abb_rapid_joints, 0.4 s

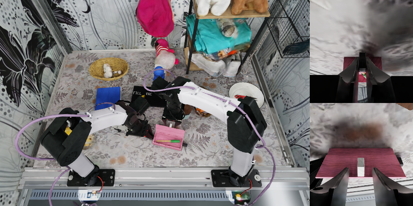R joints 47 108 88 -67 3 61, 220 -41 87, 7 -2 -100, -25 -97 0, 35. L joints -41 95 50 -38 15 -117, 184 59 17, -7 -25 -97, 97 -25 0, 9. Camera -117 6 852, 50 3 -86, 1 -100 -3
T_ROB_R: MoveAbsJ [46.7,108.2,87.6,-67.2,3.4,61.4], vmax, fine, tool0;
T_ROB_R: g_MoveTo 34.5;
T_ROB_L: MoveAbsJ [-40.6,95.0,49.7,-37.8,15.3,-116.6], vmax, fine, tool0;
T_ROB_L: g_MoveTo 8.9;

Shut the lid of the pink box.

T_ROB_R: MoveAbsJ [46.6,108.5,85.4,-64.4,3.3,61.3], vmax, fine, tool0;
T_ROB_R: g_MoveTo 33.6;
T_ROB_L: g_MoveTo 0.0;
